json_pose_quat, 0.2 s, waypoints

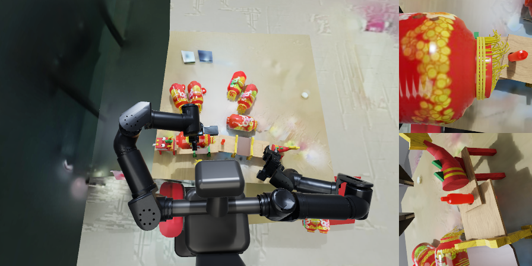R 289 -374 232, 62 -36 -70, 50 87 1, 34. L 351 80 262, 0 0 -100, -100 -2 0, 104. Camera 32 51 1326, 32 0 -95, -3 -100 -1
{"right": {"position": [0.289, -0.374, 0.232], "rotation": [0.377, 0.240, 0.889, -0.098], "gripper": 0.034}, "left": {"position": [0.351, 0.080, 0.262], "rotation": [0.003, 0.713, -0.701, 0.000], "gripper": 0.104}}

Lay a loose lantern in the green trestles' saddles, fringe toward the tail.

{"right": {"gripper": 0.035}, "left": {"position": [0.365, 0.059, 0.245], "rotation": [0.003, 0.714, -0.701, -0.002], "gripper": 0.064}}
